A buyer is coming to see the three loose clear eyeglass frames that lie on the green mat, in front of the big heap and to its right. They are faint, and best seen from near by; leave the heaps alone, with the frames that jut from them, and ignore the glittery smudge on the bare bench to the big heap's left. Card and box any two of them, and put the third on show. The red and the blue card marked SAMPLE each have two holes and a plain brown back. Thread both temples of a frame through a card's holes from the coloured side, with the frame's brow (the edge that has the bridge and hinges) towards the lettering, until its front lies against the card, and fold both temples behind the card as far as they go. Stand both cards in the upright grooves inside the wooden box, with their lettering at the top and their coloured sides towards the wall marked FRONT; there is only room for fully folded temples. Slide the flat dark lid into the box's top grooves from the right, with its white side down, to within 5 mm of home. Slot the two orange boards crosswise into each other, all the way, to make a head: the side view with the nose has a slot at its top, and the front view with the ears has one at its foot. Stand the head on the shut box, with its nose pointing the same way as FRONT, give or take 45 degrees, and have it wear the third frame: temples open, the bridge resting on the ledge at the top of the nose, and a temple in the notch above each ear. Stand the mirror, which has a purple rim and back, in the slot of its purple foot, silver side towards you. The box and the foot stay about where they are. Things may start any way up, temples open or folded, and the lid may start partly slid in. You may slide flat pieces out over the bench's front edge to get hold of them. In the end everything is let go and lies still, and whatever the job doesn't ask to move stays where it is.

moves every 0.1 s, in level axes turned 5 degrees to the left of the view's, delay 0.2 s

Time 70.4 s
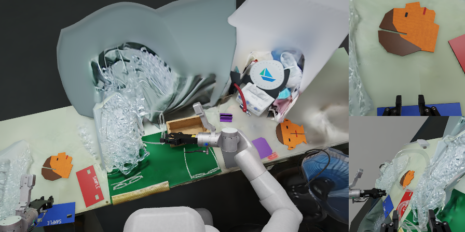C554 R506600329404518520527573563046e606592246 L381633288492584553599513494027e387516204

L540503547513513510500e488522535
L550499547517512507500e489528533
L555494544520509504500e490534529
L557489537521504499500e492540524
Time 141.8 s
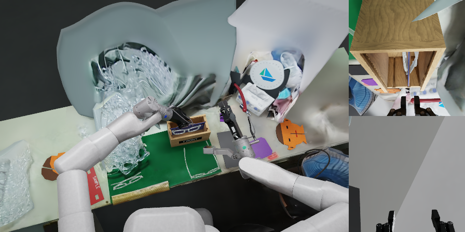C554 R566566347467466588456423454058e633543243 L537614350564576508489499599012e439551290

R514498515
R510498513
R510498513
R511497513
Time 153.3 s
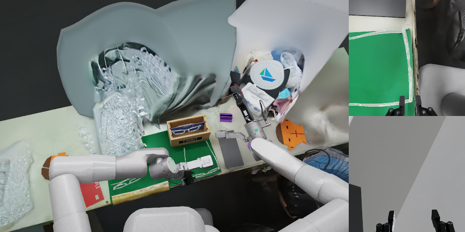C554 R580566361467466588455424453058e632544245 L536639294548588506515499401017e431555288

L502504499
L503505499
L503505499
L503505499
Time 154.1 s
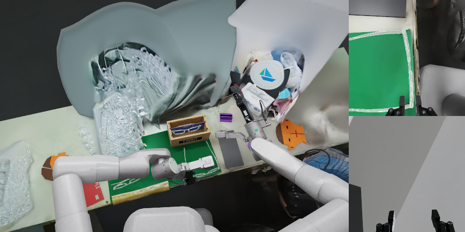C554 R580566361467466588455424453058e632544245 L538642295548588506515499401013e432557288

L500501499500500500492
hold
hold
hold
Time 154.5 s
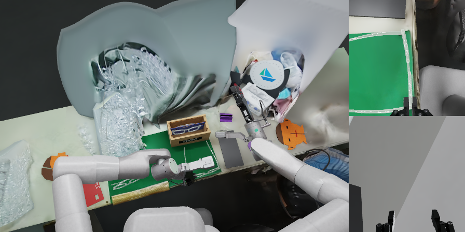C554 R580566361467466588455424453058e632544245 L538642294548587506515499401004e432557288

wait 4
L498495499
L497489499
L497484501
L499482504
L498483504
L498482503
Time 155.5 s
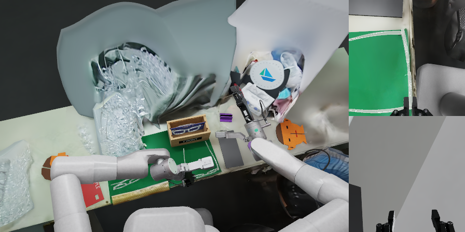C554 R580566361467466588455424453058e632544245 L537638293547588505515498401004e431555288

L498481503
L498482503
L499489504
L501494504
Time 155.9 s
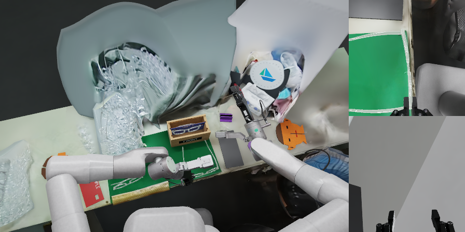C554 R580566361467466588455424453058e632544245 L535632293547588505515498401004e429553288

L501497503
L501497503
L501497503
L501497503
L501497502
L501498501
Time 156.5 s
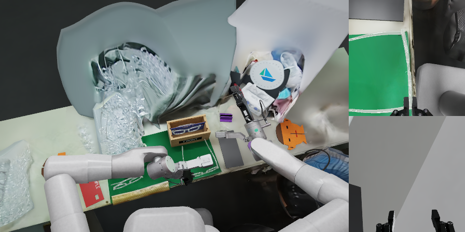C554 R580566361467466588455424453058e632544245 L535631293548588506515499401004e428552287

hold
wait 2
L505500495499501498497e502499501
L517500479494503494497e506499502
L528499458488507491497e513498504
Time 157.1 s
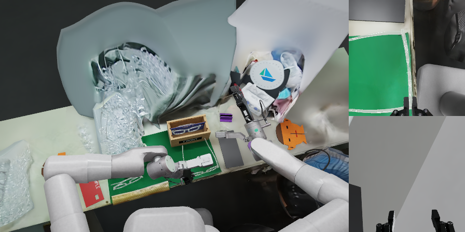C554 R580566361467466588455424453058e632544245 L537630292551586504514497401004e430551288

L536497445485509487497e518497506
L537493440484510485497e520496506
L531491439484510486497e521497505
L525489447485509487497e520497505
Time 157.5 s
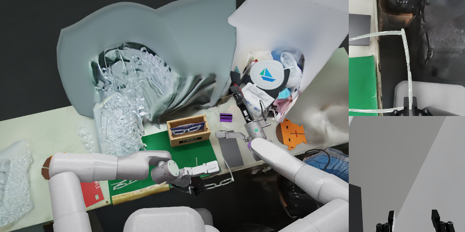C554 R580566361467466588455424453058e632544245 L552627270566572479499474404004e435550289

L517490458488508490497e516497503
L508495476493505495497e511498502
L503499490498502498497e505499501
L500501498
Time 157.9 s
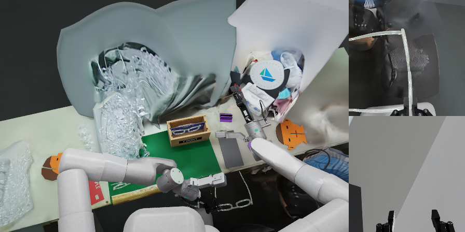C554 R580566361467466588455424453058e632544245 L559623255572559464486461409004e440550291

hold
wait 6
L496500505500499501497e497496500
L483497518501497501497e485486498
L467492534503494501497e469473494
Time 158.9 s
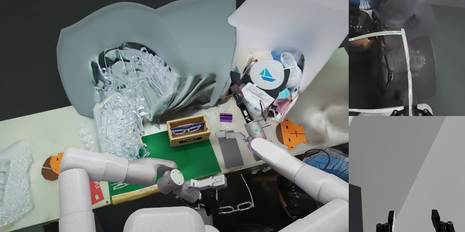C554 R580566361467466588455424453058e632544245 L557623256572559464487461409004e437546290

L454484547504490501497e455462487
L447473552504488499497e446456478
L445462551504487496497e442455468
L447453545504486493497e442459458
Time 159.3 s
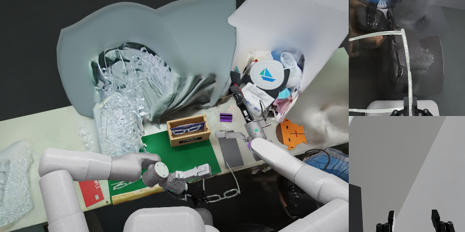C554 R580566361467466588455424453058e632544245 L539615274577560477498465406004e421534283

L454446535504486490497e445467452
L463444525503487488497e452477450
L473448516503490487497e461487454
L481458509503493489497e472494463
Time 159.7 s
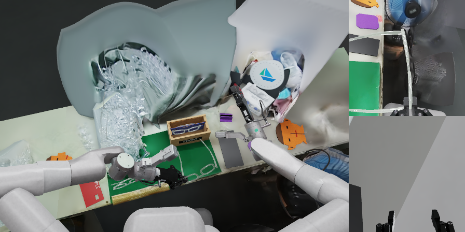C554 R580566361467466588455424453058e632544245 L523596285586550492510468406004e404523270

L489473504501495493497e483498477
L496488501500498497497e493500490
L499497500
hold
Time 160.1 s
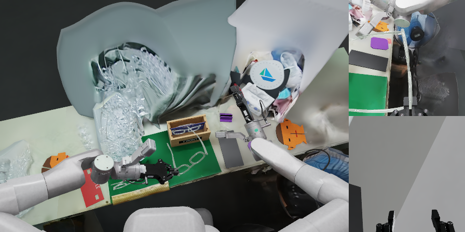C554 R580566361467466588455424453058e632544245 L518585288591540499513469406004e395520258

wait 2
L500504510502498502497e503499504
L502512536508495508497e514493515
L507519566515492514497e528488528
L514515588522490516497e542486537
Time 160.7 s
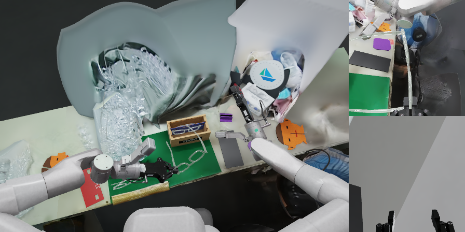C554 R580566361467466588455424453058e632544245 L518587294589545505518474405004e399519262

L524505597526489515497e551487540
L535491592527489512497e557490538
L542481578525491509497e556494532
L540478555519494505497e547498523
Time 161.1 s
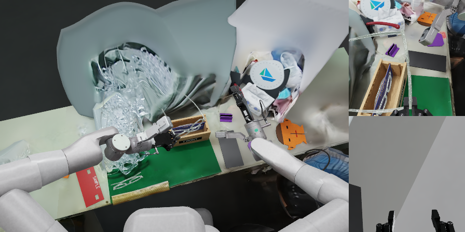C554 R580566361467466588455424453058e632544245 L528588337573554541537519409004e417514275

L528484531512496502497e531500513
L513495511504498501497e514500506
L504501502
hold
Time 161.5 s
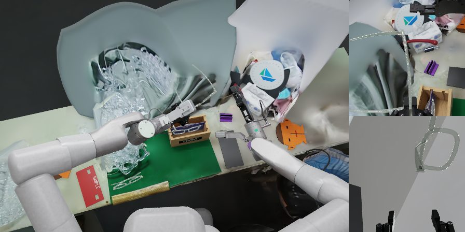C554 R580566361467466588455424453058e632544245 L537582348569549553541533415004e428513281

hold
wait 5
R489507492498497501505
R478514484496493502505
R474519480496492503500
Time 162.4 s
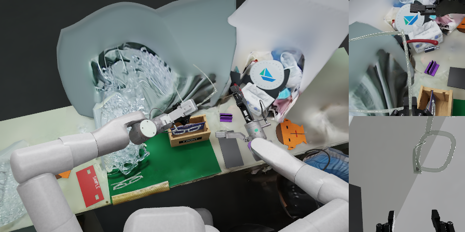C554 R577567359465466587457423453060e632544245 L538582349569550553541533415004e429513281

R483515485497495502500
R485514488497495502500
R486511489498495502500
R487512490497496502500
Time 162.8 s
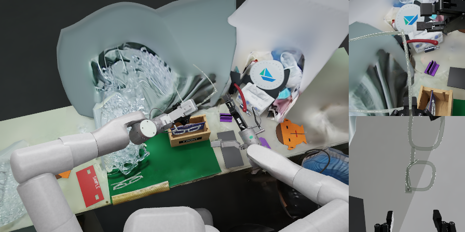C554 R570571354459468586463420453062e632545245 L538582348569550553541533415004e429513281

R488510491498496501500
R490508492498497501500
R493507494498498501500
R494506495499498501500
